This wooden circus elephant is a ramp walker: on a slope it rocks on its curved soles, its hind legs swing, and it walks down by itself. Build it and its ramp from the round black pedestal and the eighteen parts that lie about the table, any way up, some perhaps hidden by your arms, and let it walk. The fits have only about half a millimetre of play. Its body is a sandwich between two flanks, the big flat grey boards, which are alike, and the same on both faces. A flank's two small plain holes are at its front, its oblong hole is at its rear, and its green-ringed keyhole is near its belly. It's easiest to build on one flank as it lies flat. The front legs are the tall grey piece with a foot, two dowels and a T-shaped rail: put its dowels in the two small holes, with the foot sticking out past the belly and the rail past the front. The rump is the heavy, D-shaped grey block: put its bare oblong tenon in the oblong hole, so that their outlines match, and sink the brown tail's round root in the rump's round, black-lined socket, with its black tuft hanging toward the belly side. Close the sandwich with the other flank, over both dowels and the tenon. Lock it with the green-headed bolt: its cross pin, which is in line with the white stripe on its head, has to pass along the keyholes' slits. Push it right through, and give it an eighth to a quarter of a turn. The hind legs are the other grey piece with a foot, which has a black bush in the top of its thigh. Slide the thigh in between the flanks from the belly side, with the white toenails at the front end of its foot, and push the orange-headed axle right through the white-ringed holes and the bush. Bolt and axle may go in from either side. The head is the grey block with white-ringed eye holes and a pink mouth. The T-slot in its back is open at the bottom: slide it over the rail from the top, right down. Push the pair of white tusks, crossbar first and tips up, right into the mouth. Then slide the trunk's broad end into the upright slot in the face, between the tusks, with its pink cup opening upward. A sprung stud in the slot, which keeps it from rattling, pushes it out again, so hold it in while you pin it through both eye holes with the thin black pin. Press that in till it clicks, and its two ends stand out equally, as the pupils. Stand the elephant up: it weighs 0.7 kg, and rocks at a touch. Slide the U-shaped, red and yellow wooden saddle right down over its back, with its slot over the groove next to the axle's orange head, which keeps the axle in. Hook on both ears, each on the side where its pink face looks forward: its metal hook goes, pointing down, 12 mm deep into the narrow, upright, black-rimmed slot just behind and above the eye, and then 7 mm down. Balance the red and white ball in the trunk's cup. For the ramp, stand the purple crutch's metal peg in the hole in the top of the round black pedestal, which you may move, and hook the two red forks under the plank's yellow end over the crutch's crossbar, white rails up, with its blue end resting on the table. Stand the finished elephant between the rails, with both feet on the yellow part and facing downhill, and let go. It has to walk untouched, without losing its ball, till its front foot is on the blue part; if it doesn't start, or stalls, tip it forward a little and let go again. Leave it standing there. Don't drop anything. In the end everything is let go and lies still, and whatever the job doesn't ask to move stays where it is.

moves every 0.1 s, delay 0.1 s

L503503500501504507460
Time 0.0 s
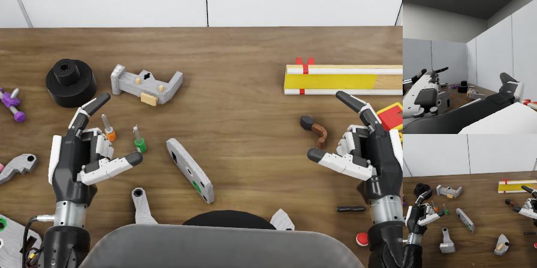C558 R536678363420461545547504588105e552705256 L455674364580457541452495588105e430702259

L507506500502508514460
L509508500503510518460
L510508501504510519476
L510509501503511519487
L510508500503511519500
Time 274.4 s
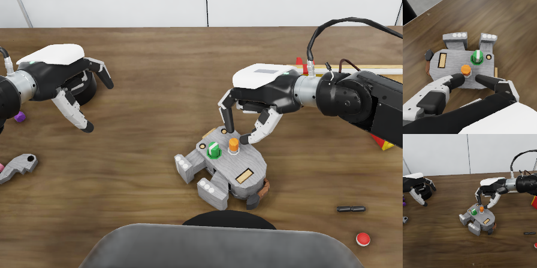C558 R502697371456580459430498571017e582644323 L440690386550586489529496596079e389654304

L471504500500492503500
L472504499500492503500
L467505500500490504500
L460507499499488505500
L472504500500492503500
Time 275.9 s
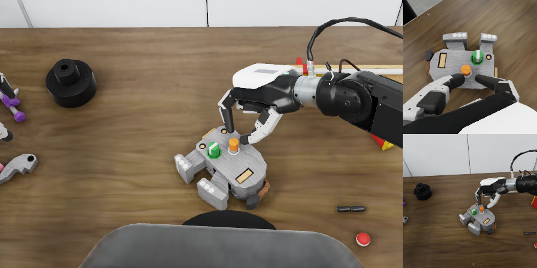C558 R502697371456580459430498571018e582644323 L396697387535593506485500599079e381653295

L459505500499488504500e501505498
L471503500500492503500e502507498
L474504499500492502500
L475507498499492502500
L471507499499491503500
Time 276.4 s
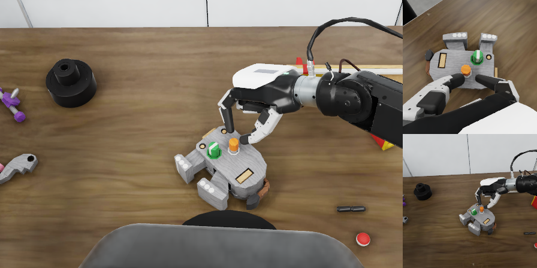C558 R502697371456580459430498571018e582644323 L381698387529595510471499596079e381654294

L473505500499491503500
L485502501500495502500
L490504502500497501500e506508503
L491507502500497501500e508511503
L494509501500496500500
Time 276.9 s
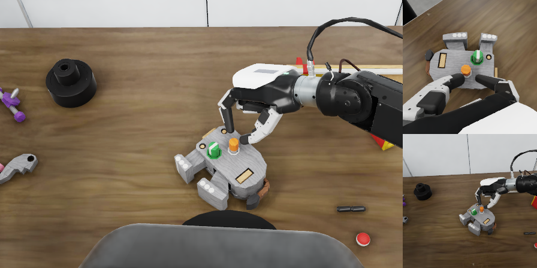C558 R502697371456580459430498571018e582644323 L371700388524596513461497592079e383654295

L496509500
L495508500500498500500
L493507500500497501500
L494506500
L495505501500498501500
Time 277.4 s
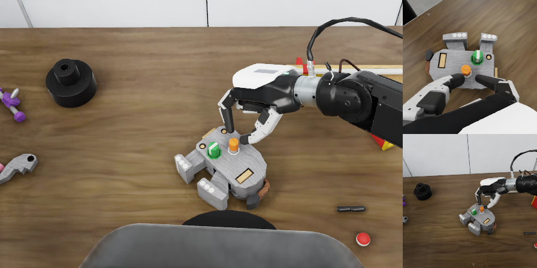C558 R502697371456580459430498571018e582644323 L369703388523596513458498591079e385657296

L496504501e507508504
L498502501e506507503
L504501501
L503502500
L501502499
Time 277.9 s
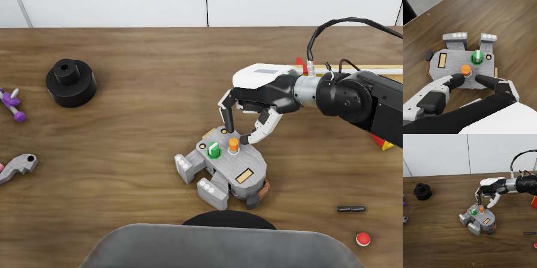C558 R502697371456580459430498571018e582644323 L367704389521597514456496590079e386658297

L501502500
L501502500
hold
hold
L501504501
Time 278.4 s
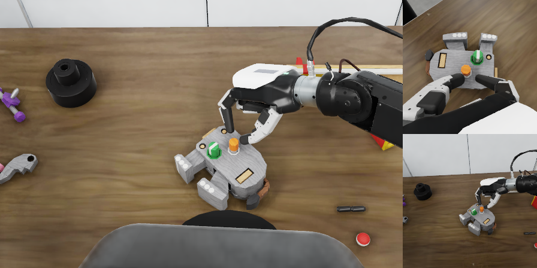C558 R502697371456580459430498571018e582644323 L368704388522597514456497590079e386659297

L502508501
L502509502
L502508503
L501506502
L501505502
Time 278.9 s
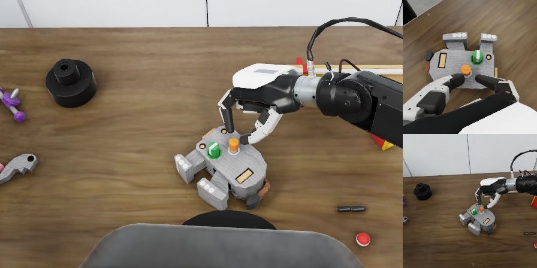C558 R502697371456580459430498571018e582644323 L368708388523597513456498590079e388660298

L501505503e508509503
L501506503e509509503
L504504502501499498485
L501502501501500499485
L498499500501500500495
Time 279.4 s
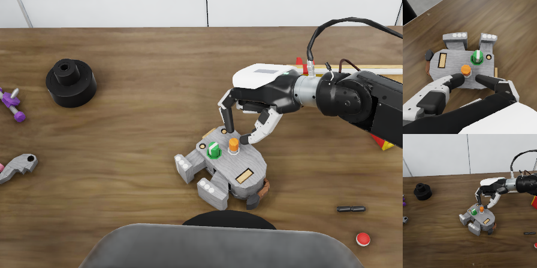C558 R502697371456580459430498571018e582644323 L369710390522597514457497590076e390662298

L498500500
hold
hold
L499499501500500501490
L499499500500500501490
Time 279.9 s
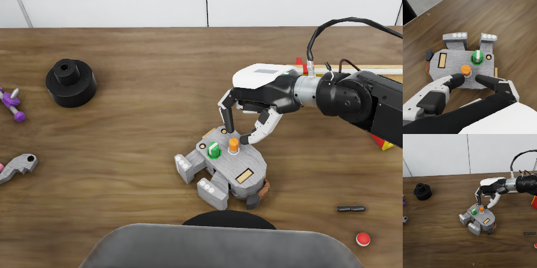C558 R502697371456580459430498571018e582644323 L369710389522596514457497590069e390662298

hold
hold
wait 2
L500500500500500500486
L500501500500500500486
L500500500500500500489
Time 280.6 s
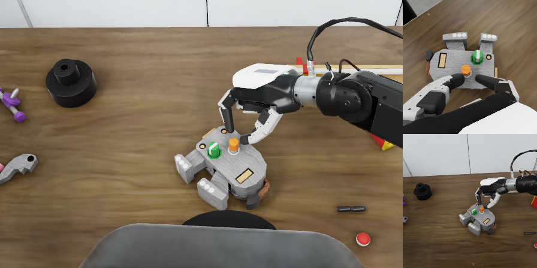C558 R502697371456580459430498571018e583644323 L369710389522597514457497590063e390662298

L500500500500500500489
L500500500500500500489
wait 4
R514495497 L502491500
R528491495 L503481500
R538488494 L504474501500501500490
R527493497 L501480502
R526494495 L515486502501505500490
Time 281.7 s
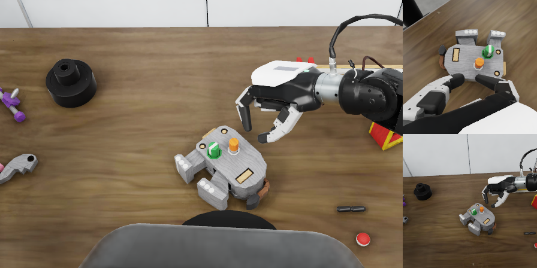C558 R513693369456580460430497572018e590641319 L370704389522597513457497590063e389662297

R529492492e523500485 L530489502500508500490e505509498
R537490491e527499481 L539489502500511500490e508512499
R528494496 L529492503501508498490
R527494496 L530495503501508498490
R529492492499500501500 L533495502500509499490
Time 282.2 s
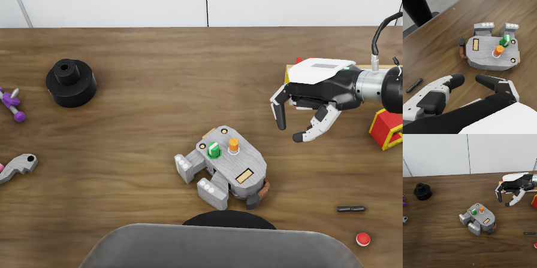C558 R524689366456580459430498571018e599640313 L382700390523597511469497595063e390664297

R536490492 L539494502500511499490
R528494496 L529497501500509500490e511511503
R514498499e507506491 L530497501500509500490e514513504
R503500499e502510495 L536496503501509498490
L542495503501512498490
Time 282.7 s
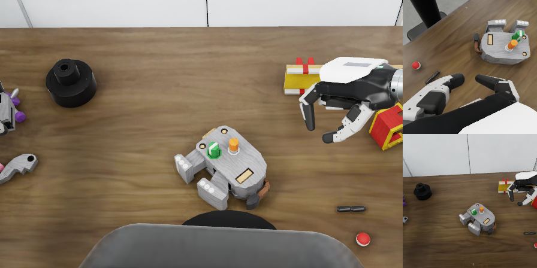C558 R534686364455579459430497571018e604638308 L397698390524597507483497599063e394667298

R500502499 L530497502500509499490
L529497502500508499490
L535496502500510499490e514507507
L543495503500513499490e517508509
Re499508498 L533495503501509499490
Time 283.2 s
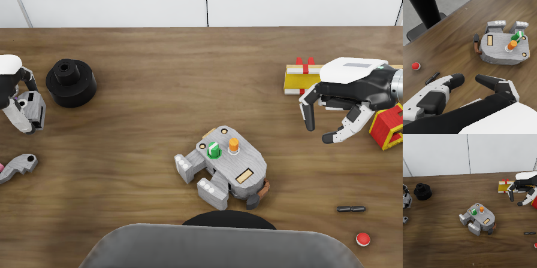C558 R534686363455579459430497572018e604640307 L412698390525597502500498600063e398670300

Re499509498 L530495503501508499490
L533496503501509500490
L541496503500512500490
L532497502500509500490
L531496502500509499490
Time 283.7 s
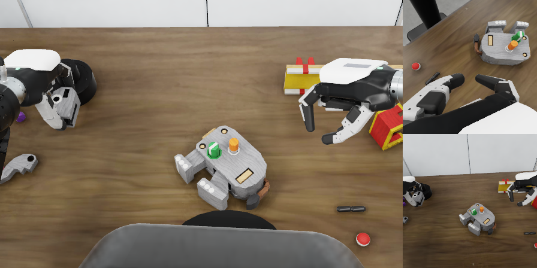C558 R534686363455579459430497571018e604642307 L425697390525597500512497599063e403671303

L535497502500510499490
L542497502500512499490
Re499508498 L533498501500509499490
Re499509498 L532498501500509499490
L535498501500510500490
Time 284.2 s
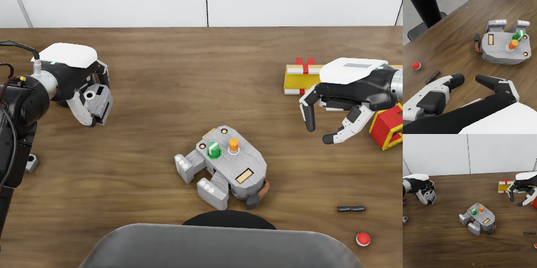C558 R534686363455579459430497571018e604643307 L440697391525597497526496596063e409671307

L542497502500512499490
L532498501500509499490
L531498502500509499490
L534499502500510500490
L542498503500512499490
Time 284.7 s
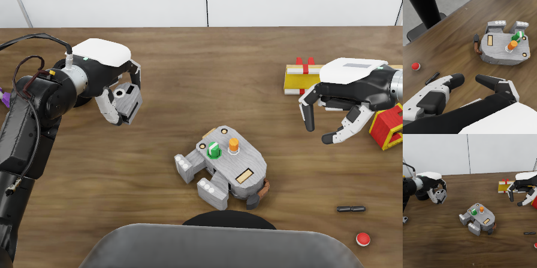C558 R534686363455579459430497572018e604644306 L455697391524597492541497591063e414671311

Re499507498 L533497502500509499490
Re499508498 L532497502500509499490
L535499502500510499490
L542499503500512499490e515489515
L532499501500509499490e509489512
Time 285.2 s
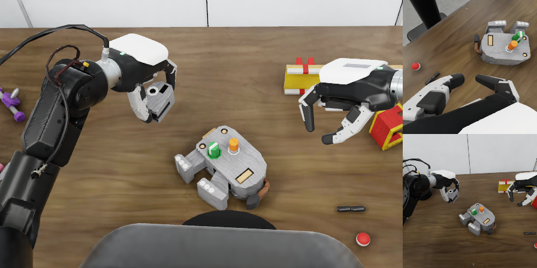C558 R534687363455579458430497571018e604646306 L471698391523596488555497583063e422668316

L529498502501509500490
L533500503501510500490
L541501502500511499490
L533499500500508499490
Re498507498 L531501501500508499490e515486512
